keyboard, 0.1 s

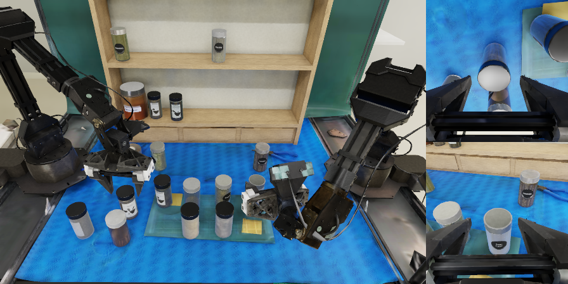R 129 494 501, -26 26 93, 96 2 27, 62. L -209 508 484, 1 100 -1, 99 -1 -12, 61. Camera 603, 1 59 81, 100 -2 0

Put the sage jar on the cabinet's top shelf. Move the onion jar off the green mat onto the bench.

R> a1 f4 w3 L> f4
